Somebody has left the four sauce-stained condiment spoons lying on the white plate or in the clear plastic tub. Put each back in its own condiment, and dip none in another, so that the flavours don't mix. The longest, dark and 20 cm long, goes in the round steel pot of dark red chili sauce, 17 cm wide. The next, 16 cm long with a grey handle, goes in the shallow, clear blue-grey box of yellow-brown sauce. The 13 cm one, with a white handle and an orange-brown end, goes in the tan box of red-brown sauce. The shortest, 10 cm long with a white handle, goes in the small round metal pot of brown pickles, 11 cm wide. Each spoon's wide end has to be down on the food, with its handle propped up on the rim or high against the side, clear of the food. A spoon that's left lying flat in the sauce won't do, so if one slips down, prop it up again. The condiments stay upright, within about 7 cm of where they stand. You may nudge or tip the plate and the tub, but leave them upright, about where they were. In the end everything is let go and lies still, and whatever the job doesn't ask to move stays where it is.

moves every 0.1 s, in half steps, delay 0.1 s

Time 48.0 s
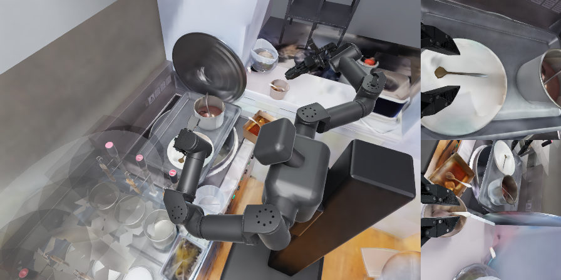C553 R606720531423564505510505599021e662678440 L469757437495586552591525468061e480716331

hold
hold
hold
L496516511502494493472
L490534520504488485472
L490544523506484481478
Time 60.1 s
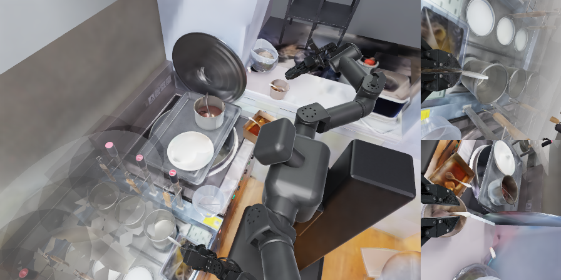C553 R606720531423564505510505599021e662678440 L471764311434563542533474591008e535660237

L499502468496492498492e503484508
L502502493
hold
hold
hold
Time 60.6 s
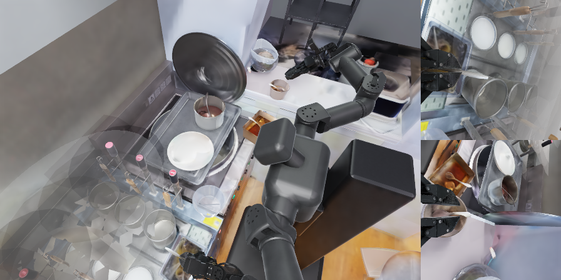C553 R606720531423564505510505599021e662678440 L471764305433565536527476593008e536657238

L486516498497500500492
L469532498497502502492
L462542503
L464542502497504502493
L466544501
L466544501497502502493
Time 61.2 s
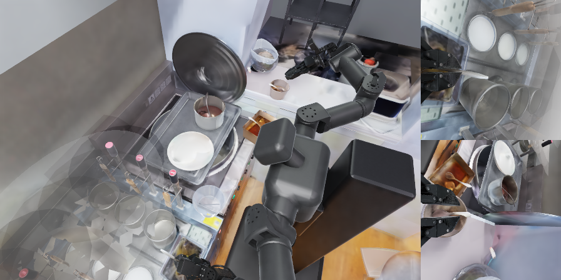C553 R606720531423564505510505599021e662678440 L464773304433565536529479593008e530666236

L478528501
L490526503
L493532500498502501493
L496536501
L499520498
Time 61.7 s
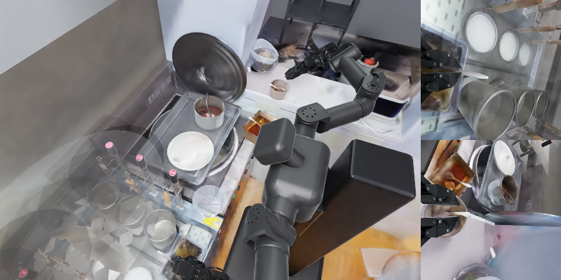C553 R606720531423564505510505599021e662678440 L460780305432564536530480593008e525674236

L500516500
L500518500
L502520499
L502516499
L502514499
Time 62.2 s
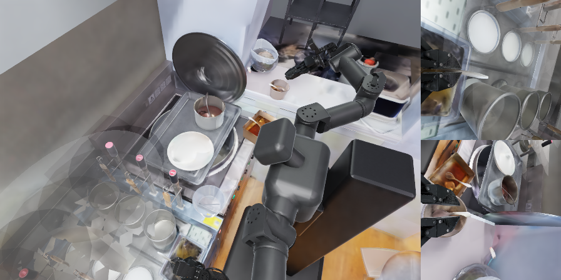C553 R606720531423564505510505599021e662678440 L459785305432564536530480593008e522678236

L502514499
L502514499
L502514499
L503508500
L502504499
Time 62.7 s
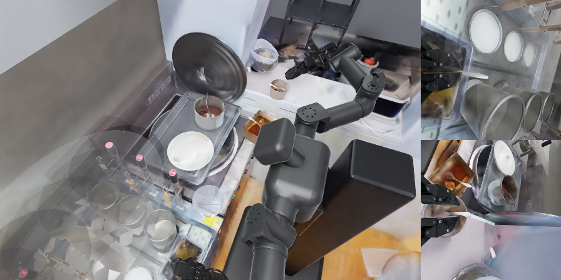C553 R606720531423564505510505599021e662678440 L459788305432564536530480593008e521681236

hold
hold
L500502500500500500515
L500502500500500500515
L501502502500500500513
L503502500500500500506
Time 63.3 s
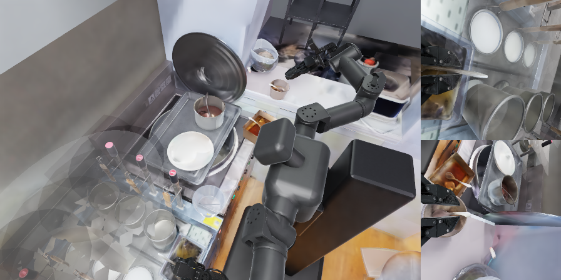C553 R606720531423564505510505599021e662678440 L459788305432564536530480593018e521681236

hold
hold
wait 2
L508484497
L514470492
L525446486
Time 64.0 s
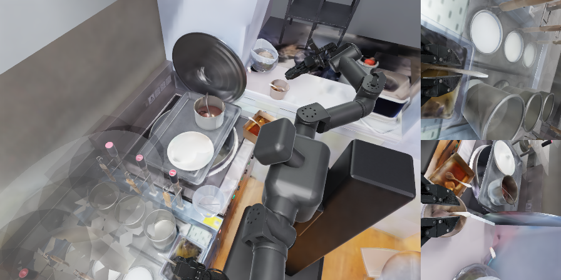C553 R606720531423564505510505599021e662678440 L460787304432564535530481593021e522678236

L534432485
L538420484
L540418483
L524450489
L509484496
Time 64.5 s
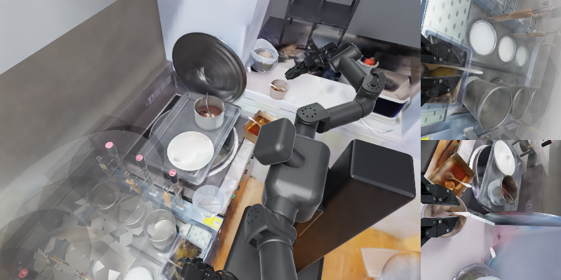C553 R606720531423564504510505599021e662678440 L468770300432564535530481593021e533661237

L502498503
hold
hold
hold
hold
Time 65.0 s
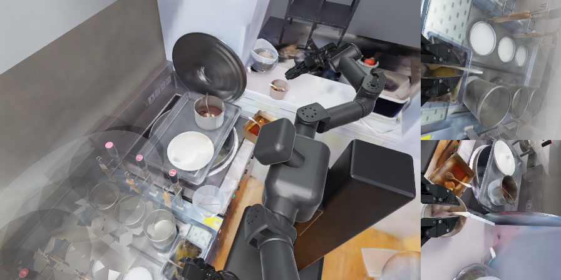C553 R606720531423564504510505599021e662678440 L469769300432564535530481593021e534658238

hold
hold
hold
hold
hold
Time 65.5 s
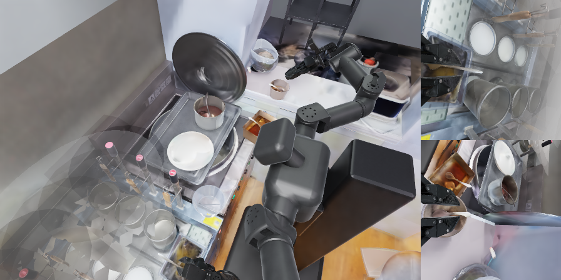C553 R606720531423564504510505599021e662678440 L469769300432564535530481593021e534658238

hold
hold
hold
hold
hold
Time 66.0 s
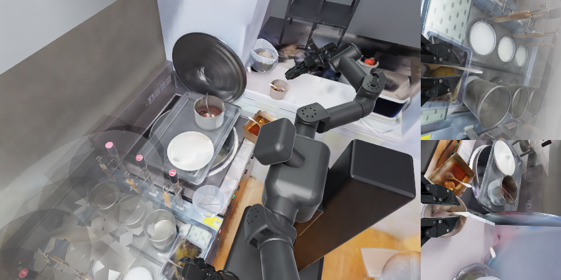C553 R606720531423564504510505599021e662678440 L469769300432564536530480593021e534658238

done
